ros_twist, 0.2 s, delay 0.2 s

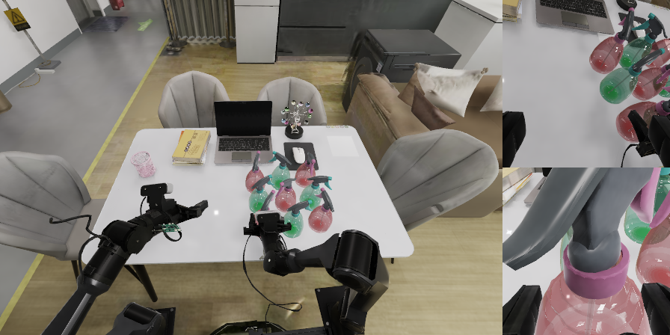R 304 -66 111, 92 8 -38, 8 -100 -3, 67. L 254 164 287, 71 -37 -60, -22 -92 31, 89. Camera -115 0 864, 66 -3 -75, -5 -100 0

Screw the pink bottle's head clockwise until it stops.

right_twist: {linear: {x: -0.002, y: 0.001, z: -0.028}, angular: {x: 0.01, y: 0.02, z: -0.02}}
right_gripper: {position: 0.048}
left_twist: {linear: {x: 0.011, y: 0.021, z: 0.005}, angular: {x: 0.02, y: -0.12, z: 0.05}}
left_gripper: {position: 0.090}
